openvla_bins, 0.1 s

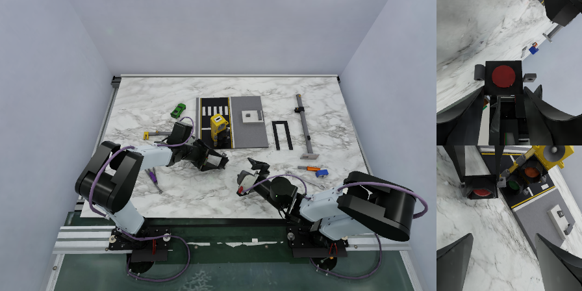R 97 80 826, -67 -54 51, 46 -84 -28, 70. L 1 61 862, 75 16 65, 39 -89 -23, 43. Camera 840, 0 -49 -87

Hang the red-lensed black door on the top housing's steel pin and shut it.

125 129 128 128 127 126 207 128 129 128 128 128 129 0
